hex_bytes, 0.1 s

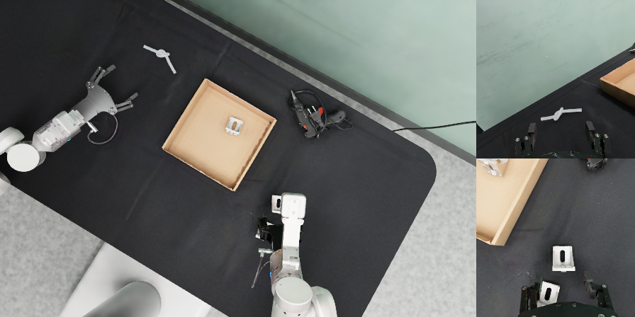R 95 820 -78, 4 87 49, 100 0 -8, 58. L -267 808 232, 74 13 66, 59 35 -73, 70. Camera 889, 0 100 7, 100 0 0

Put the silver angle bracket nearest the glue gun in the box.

7EE8048888007FE80A273800800800800800800000
